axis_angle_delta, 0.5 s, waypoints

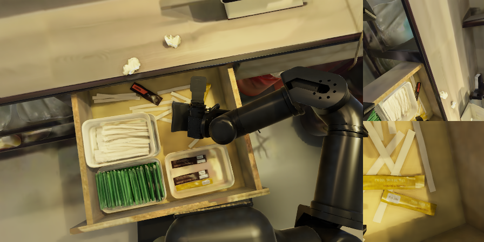R 412 -63 -158, 37 -9 -92, -24 -97 0, 105. L 253 529 180, 69 -43 -59, -50 -86 4, 105. Camera 201 27 772, 19 -4 -98, -20 -98 0

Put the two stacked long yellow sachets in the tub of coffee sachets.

right position: -0.5 0.0 -0.6; rotation: 0.04 0.87 0.50 2.1; gripper: 6.4
